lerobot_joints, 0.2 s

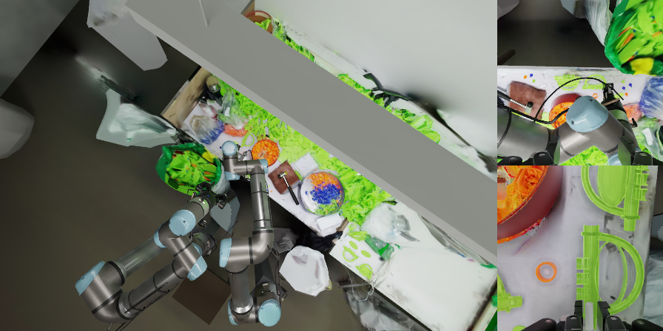R joints 130 -32 49 -107 -90 -53, 556 383 24, 0 -1 -100, -100 -4 0, 18. L joints 72 -126 111 -103 -83 -15, 376 302 433, 48 -2 -88, 2 100 -1, 61. Camera 454 199 1499, 7 5 -100, 57 -82 0
{"right_j1.pos": 129.5, "right_j2.pos": -32.4, "right_j3.pos": 49.4, "right_j4.pos": -107.1, "right_j5.pos": -90.3, "right_j6.pos": -52.5, "right_grip.pos": 21, "left_j1.pos": 71.9, "left_j2.pos": -126.2, "left_j3.pos": 111.5, "left_j4.pos": -103.1, "left_j5.pos": -82.7, "left_j6.pos": -15.1, "left_grip.pos": 70}

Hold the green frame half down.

{"right_j1.pos": 129.1, "right_j2.pos": -34.9, "right_j3.pos": 53.2, "right_j4.pos": -110.2, "right_j5.pos": -89.1, "right_j6.pos": -51.2, "right_grip.pos": 19, "left_j1.pos": 77.7, "left_j2.pos": -122.5, "left_j3.pos": 109.9, "left_j4.pos": -104.6, "left_j5.pos": -86.2, "left_j6.pos": -7.9, "left_grip.pos": 40}
